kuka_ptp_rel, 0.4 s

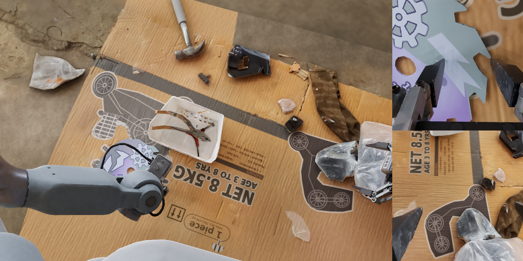R joints -54 25 4 90 13 3 -58, 426 -282 262, 24 60 -76, 97 -12 21, 100. L joints 33 -45 61 -93 -89 22 -51, 305 205 15, 26 8 -96, -28 -95 -16, 51. Camera 97 22 1197, 32 9 -94, 26 -97 0

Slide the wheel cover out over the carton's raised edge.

R: GRIP(101.4)
L: PTP_REL {A1 -0.55, A2 1.80, A3 0.48, A4 0.22, A5 1.19, A6 0.51, A7 2.34}
L: GRIP(50.4)
